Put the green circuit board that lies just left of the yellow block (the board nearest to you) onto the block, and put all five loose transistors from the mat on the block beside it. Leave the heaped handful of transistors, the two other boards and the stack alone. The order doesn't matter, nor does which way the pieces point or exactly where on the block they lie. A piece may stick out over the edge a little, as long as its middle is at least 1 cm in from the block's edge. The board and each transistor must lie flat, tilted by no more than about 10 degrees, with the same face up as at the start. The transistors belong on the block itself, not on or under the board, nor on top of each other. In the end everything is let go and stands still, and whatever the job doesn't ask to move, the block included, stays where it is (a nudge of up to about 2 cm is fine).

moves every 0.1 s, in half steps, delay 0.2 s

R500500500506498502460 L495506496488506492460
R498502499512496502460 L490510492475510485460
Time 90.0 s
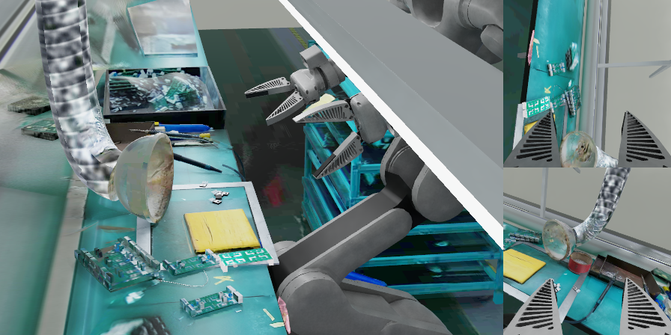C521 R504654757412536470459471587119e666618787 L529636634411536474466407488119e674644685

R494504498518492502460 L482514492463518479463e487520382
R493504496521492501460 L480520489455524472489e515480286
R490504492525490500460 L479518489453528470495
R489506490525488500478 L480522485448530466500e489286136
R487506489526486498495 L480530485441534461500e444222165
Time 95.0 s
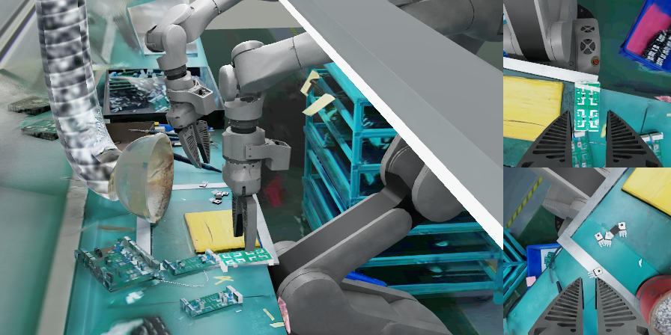C521 R471687747522597508436521426022e517580789 L499687636498600501532501405063e565562630

hold
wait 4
R501502498499512502500 L501506503
R502506494501524504500 L501512503
R500514494503544509500e503460522 L501518504500502500500
R501518492504556514500e505454523 L501520504
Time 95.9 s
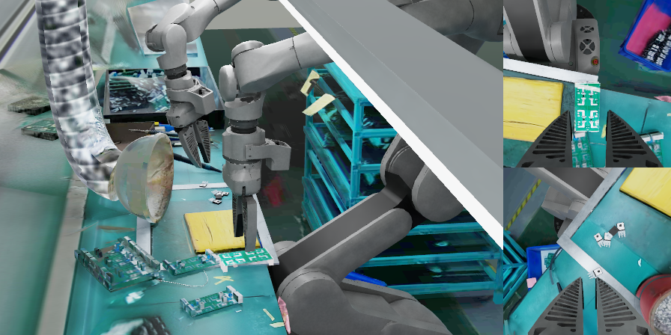C521 R472688747522597507431520430022e517578790 L499688636499600501532501405063e565563630

R492514491503560516500 L501520504500502500500
R496516494503562516500 L499520502
R497520501506562515500 L497516501500502500500
R501518498506560515500 L496514499
R499518497504558514500 L498518499
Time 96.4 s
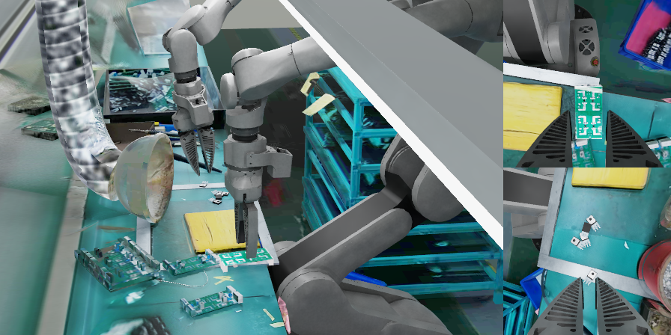C521 R472693745512599501404512475022e518573794 L499692637499600500529501404063e564565630

R501522503504558514500 L500524500
R504522506505544510500 L500522500
R509520511504532506500 L498518499
R506514506503520503500e501528504 L497512497
R506512508502514501500 L497508497
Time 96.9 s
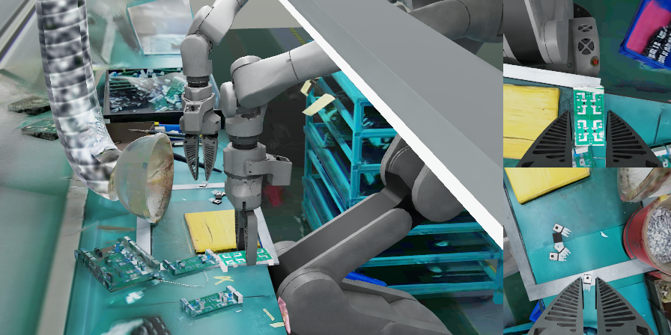C521 R471696743501600499402501518022e518576795 L500696637499600500528501404063e563567631

R506512508502508501500 L494504498499498502495
R503508505 L494502498499498502495
L496500499500498500495
L497500497500498500495
L499500497500500500495
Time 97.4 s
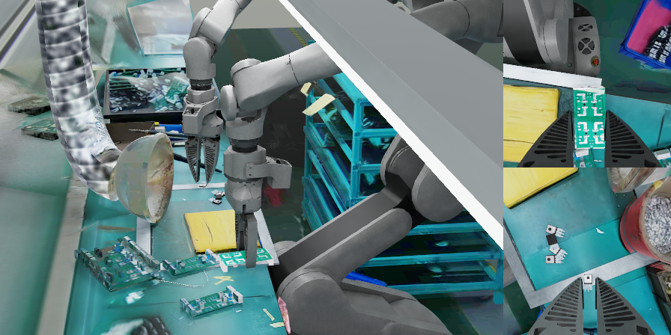C521 R472698744500600500403500524022e518579796 L499697637499600500528501404058e563568632

L500500500500500500495
L500500500500500500495
L500500500500500500495
L500500500500500500495
L500492500500500500508
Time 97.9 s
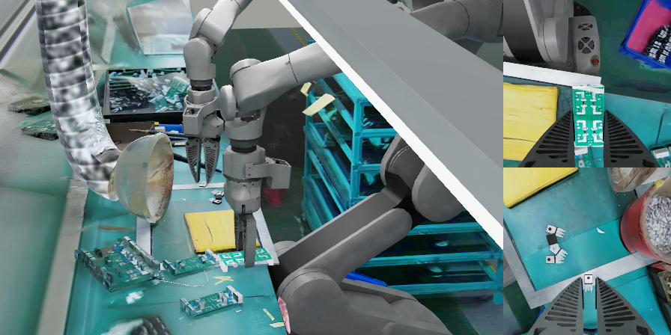C521 R472698744500600500403500524022e518579796 L499697637499600500529501404052e563568632

L500484500
L501466498
L501454498
L499456496
Re499486497 L499466496
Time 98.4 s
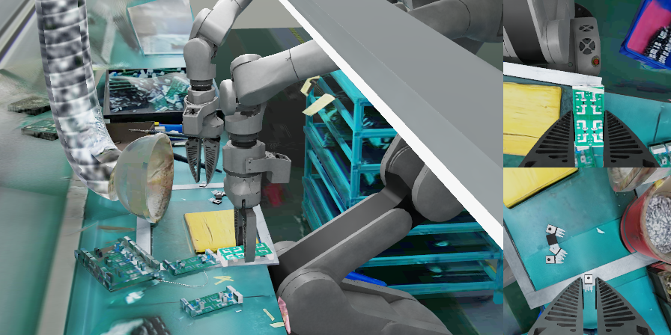C521 R472698744500600500403500524022e518579796 L499692638499600501529501404052e564566631

Re499486497 L501482496
R493494496 L501492496
R497496497 L503498497
L503498497
L503500497
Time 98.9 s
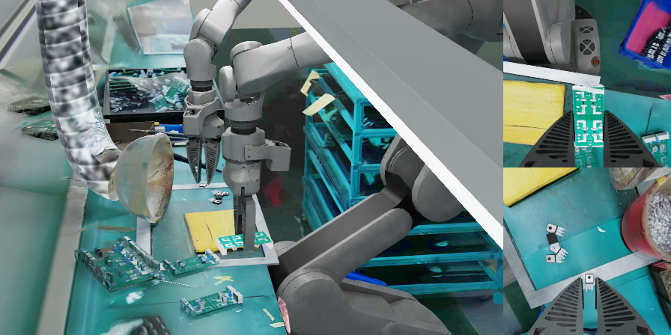C521 R473698744501600501403500524022e518578795 L499688638499600501529501404052e564563630

L503500497
R501502503
hold
hold
hold
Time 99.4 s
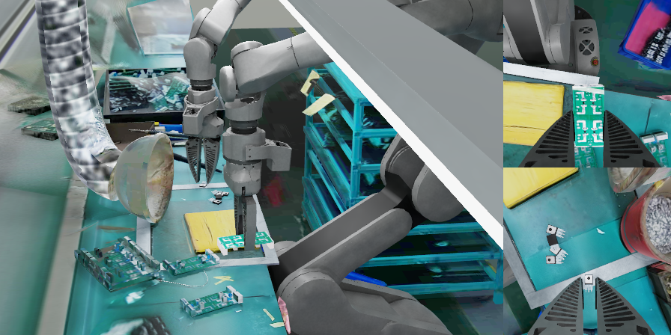C521 R472698744500600500403500524022e518578795 L499688637499600500529501404052e564563631

R500512500 L492500518500488500500
R500522500 L483500537500478500500
R504520501 L470500559500464500500
R508512503 L464502576500452500500
R506506502 L459506585498448499500
R506506502 L460510588498448499500
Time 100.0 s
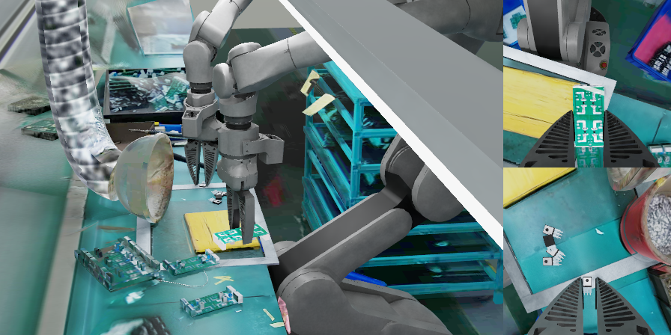C521 R471700743500600500403500524022e518579795 L495687648500600501551501414052e562563634

R506506502 L465512579500456500500
R506506502 L474516565500462500500e476504553
R504504501 L483518543498472499500e480502548
L477512524497480501500
L484514511499490502500
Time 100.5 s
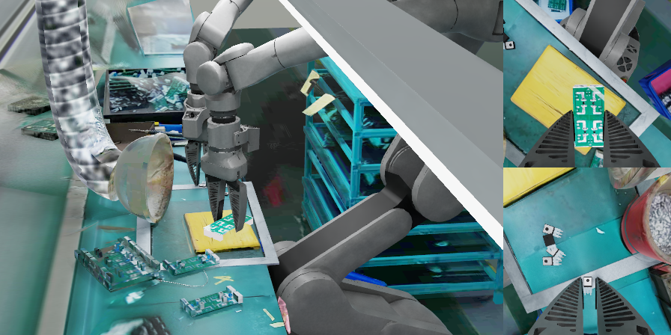C521 R472700743500600500403500524022e518579795 L489691665501600501578500438052e558565643

L495518503
Re499488497 L496512501
Re499488497 L494508498e494498517
R500500500 L500500500500500500500
R500500500 L500500500
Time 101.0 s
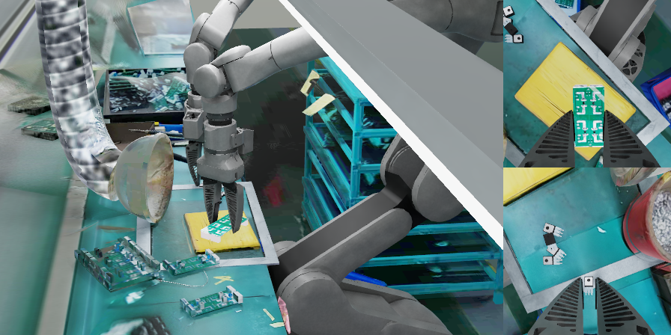C521 R472701744500600500403500524022e518579795 L488694667501600501581500441053e556566647

hold
L499504502
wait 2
R498498499 L493502502502498501500
R497496497 L488500504
R496496499500500500495 L492500506499498502514
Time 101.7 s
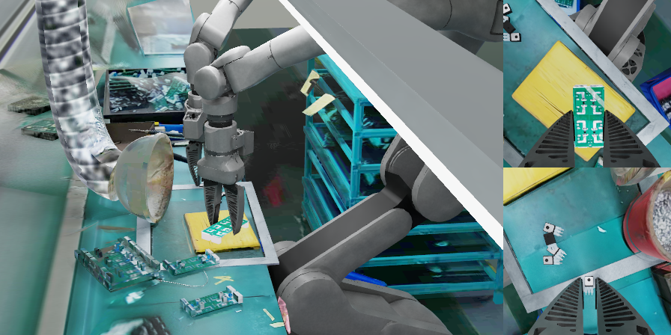C521 R472701744500600500403500524022e518578794 L487694666501600501581499441052e556565648

R498498499500500500495 L498500506499500502512
R496498499500500500495 L497500501499500502507
R496496499500500500495 L495498496
R498496499500500500495 L495500496
R498498499499500502495 L495500496
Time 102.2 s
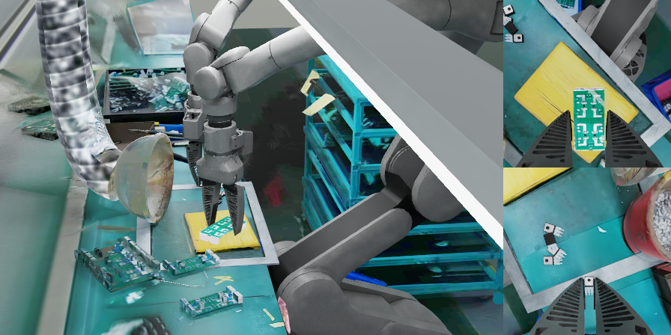C521 R472701744501600501403501524015e518578794 L487694668501600501581500441063e556565649

R498498499499500502495
R498498499500500500495
R498464499500500500508 L498486499
R498432499 L498472499
R497448503 L500450500
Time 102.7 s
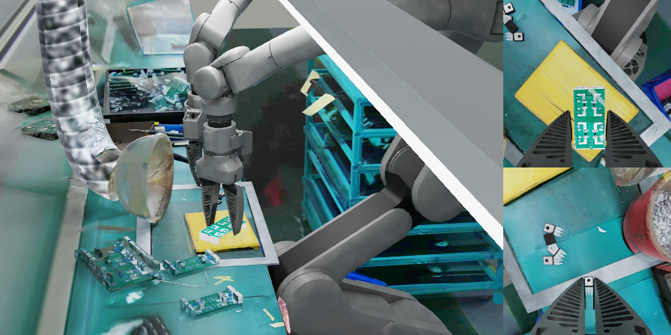C521 R473699743501600500403501524014e518577794 L486693667500600501581500442063e556564649

R497480503 L501434503e508450503
R503500505 L499452502e506464506
R503502505 L495476503
R503502505 L501496509
R503502505 L504498508
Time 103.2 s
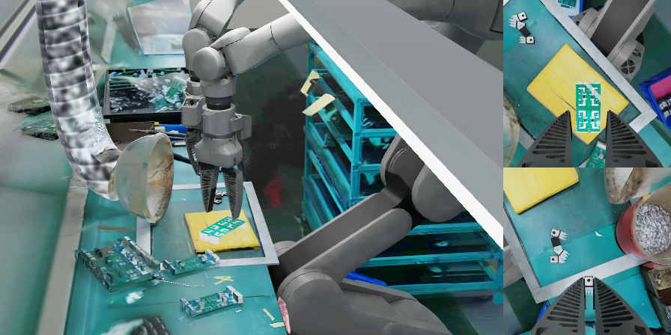C521 R472692743500600500403500524014e518573795 L486684666500600500582500442063e557558648

R503500503 L504498508
L504498508
L503500505
L501500503
hold
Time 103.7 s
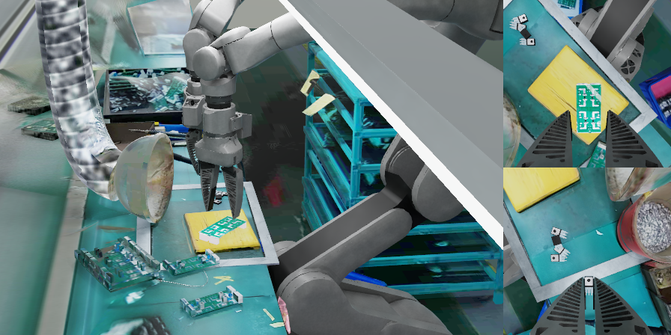C521 R472692743500600500403500524014e518573795 L486684666500600500581500442063e557557648

hold
R510496476500496500500 L512484483
R520492452500492500500 L524468466
R537492415498486499500 L538462430
R547496398500484500500 L549466409
R555502388500482500500 L555472398
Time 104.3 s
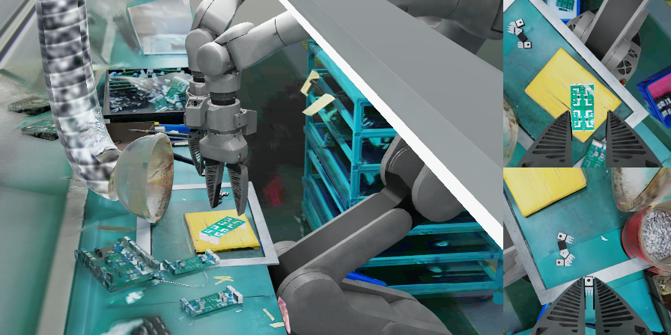C521 R475691736500600500402500520014e517573790 L491679661501600501581500441063e561553642

R556506388500482500500 L556476401e553458444
R556508388501482498500 L556482401e553464448
R556510388501482498500 L553478406
R554516396499482497500 L549484415
R552520408499484497500 L545490422
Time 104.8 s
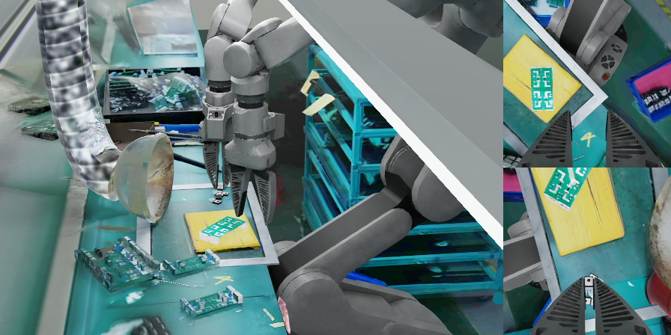C521 R487691709499600501400499505014e516574773 L506675637501600500581500441063e573544628

R537524432499488497500 L532494443
R525526451498490499500 L524498460
R513522475e506502477 L511500480
R508518488e503496484 L505500491
R499508489
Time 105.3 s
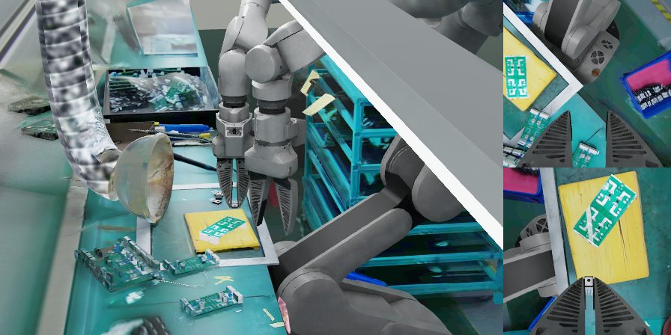C521 R495696696501600501400501496014e518577761 L514673624500600501581500442063e581542621

R499504489 Le494492511
R500504494500500500514 Le492494510
R501504496500500500509 L496496499
R505502497
R505502497 L501502496
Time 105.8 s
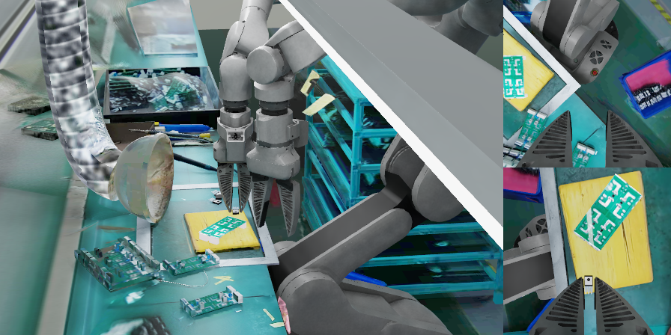C521 R493697695499600501400499496024e518577759 L514673625500600501581500441063e581541621

R503502497
R503502497
R503502497
R503502499
hold
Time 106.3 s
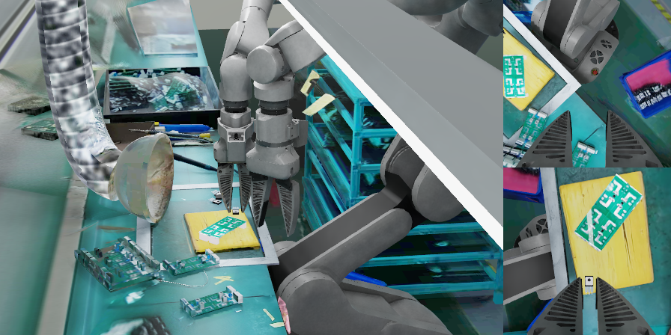C521 R494697695500600501400500496024e518577759 L514674624500600501581500442063e581541621

hold
R501490498
R501478498
R489466520
R480456540
R464464570
R451478591499502502500
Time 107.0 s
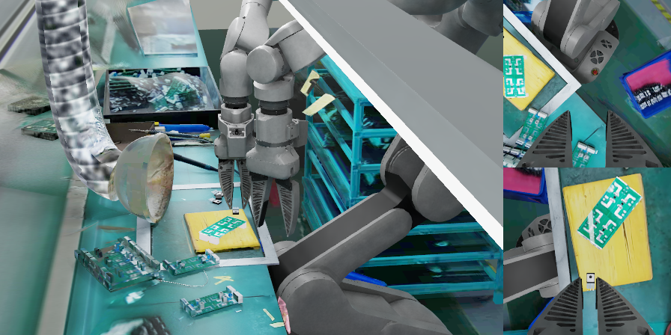C521 R494693698501600500400501496024e518574764 L514674624500600501581500442063e581541621

R451496591
R455506584
R470516559
R479520537
R489520520
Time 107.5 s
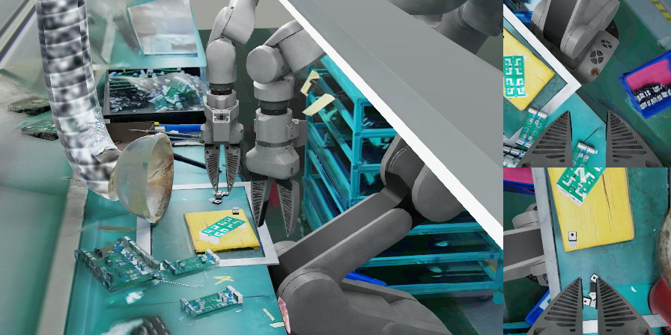C521 R484693718500600500400500497024e516570778 L514674624500600501581500442063e581541621

R497522514
R500512506
R498506506
R494502504
R494500504
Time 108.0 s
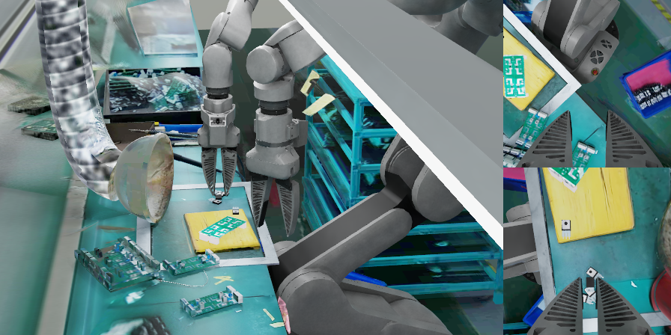C521 R483696720500600500400500497024e516572780 L514674624500600501581500442063e581541621

R496500505
R496500505
R497500503
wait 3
R500510500
R501522498
R501520498
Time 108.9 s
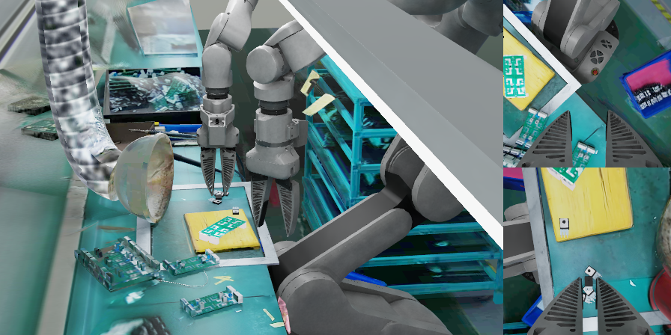C521 R483697721500600500400500497024e516572780 L514674624500600501581500442063e581541621

R500510500
R500502500500498500495
R500502500500498500495
R501500498500500500495
R503500499501500498495
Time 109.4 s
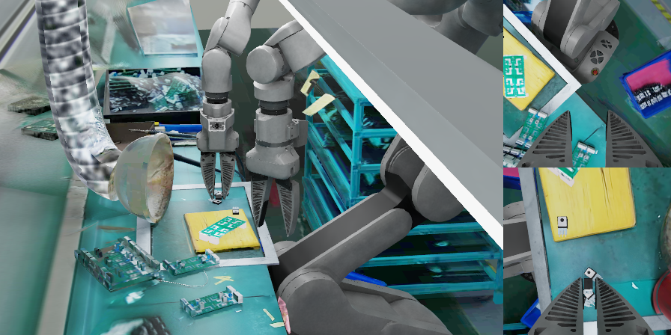C521 R482699721500600500400500496018e516573780 L514674624500600501581500442063e581541621

R503500499501500498495
R500500500500500500495
R499502502500500500495
R499500502500500500495
R500472500500500500508
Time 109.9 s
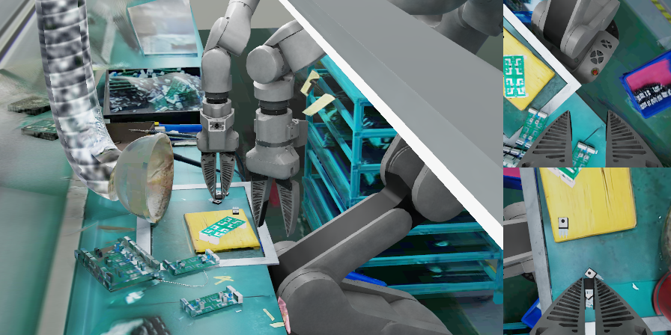C521 R483699720500600500400500496014e516573780 L514674624500600501581500442063e581541621

R500444500
R496452501
R497476497
R501492498
R503494499
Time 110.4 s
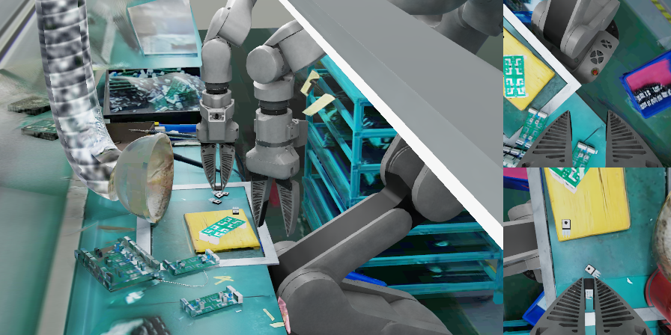C521 R482693721500600500400500496014e516569781 L514674624500600501581500442063e581541621

R501492496
R501492496
R501496498
hold
hold
hold
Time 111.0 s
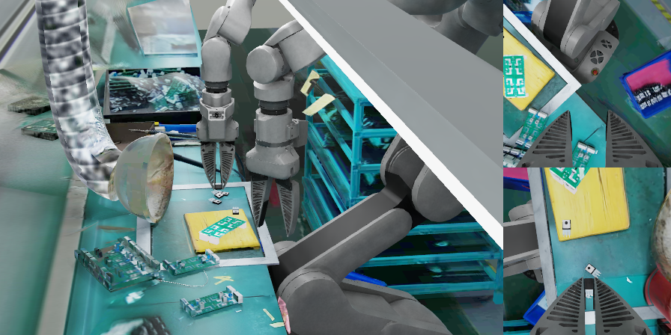C521 R483693721500600500400500496014e516569778 L514674624500600501581500442063e581541621

R503494472
R506488443
R512494409
R518504390
R520516389
R521524399
R515532431
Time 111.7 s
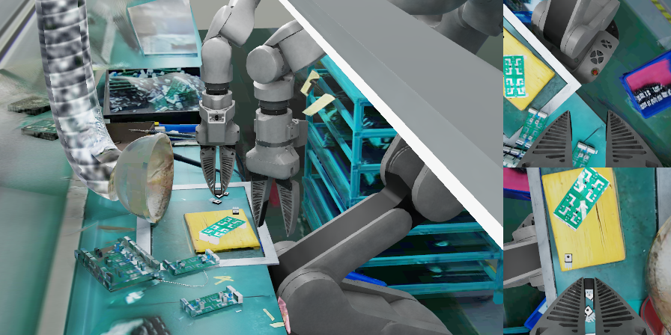C521 R484690699500600500400500497014e518573764 L514674624500600501581500442063e581541621

R510536459e518546453
R506530483
R507526498
R503518503
R499514502
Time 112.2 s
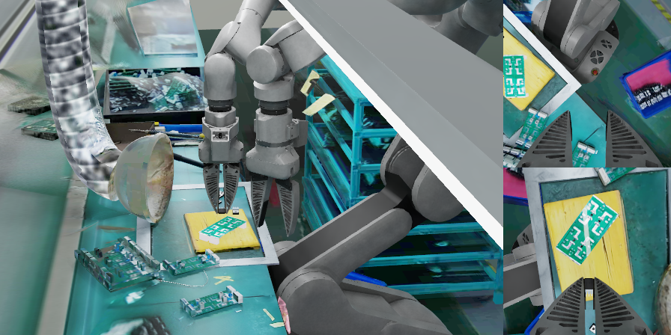C521 R486695689501600500400501496014e521580752 L514674624500600501581500442063e581541621

R497508501502500501514
R497506501501500503509
R499506502
R501506503
R502504501
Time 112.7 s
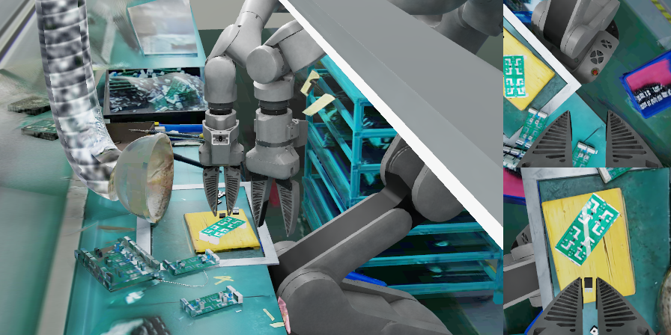C521 R486696689500600500400500496024e521581751 L514674624500600501581500442063e581541621

hold
hold
hold
hold
hold
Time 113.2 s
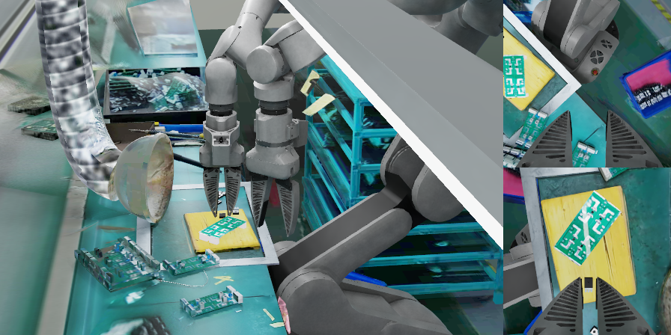C521 R486697689500600501400500496024e521581752 L514674624500600501581500442063e581541621

R500490500
R500478500
R495466521501486496500
R490460543503474492500
R477468575503462492500
R475476593503454491500
R476486604504452489500
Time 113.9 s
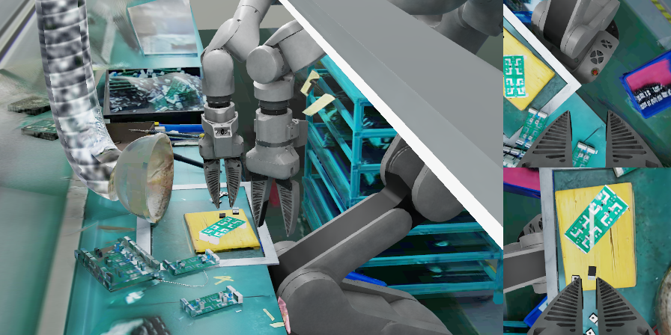C521 R486692697505600503402505480024e519575758 L514674624500600501581500442063e581541621

R476492602504452489500
R481504595503456491500e493498565
R483512587503460491500e494510555
R491522564503470491500
R495526547503478492500
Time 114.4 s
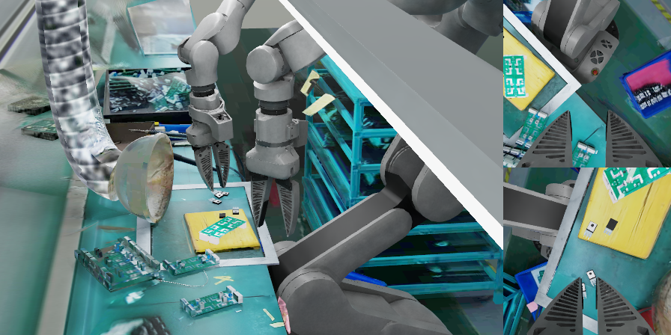C521 R481692721511599509418514444024e516571772 L514674624500600501581500442063e581541621

R497524527501484496500
R499522521503488497500
R500514513503494499500
R501506511
R499502510
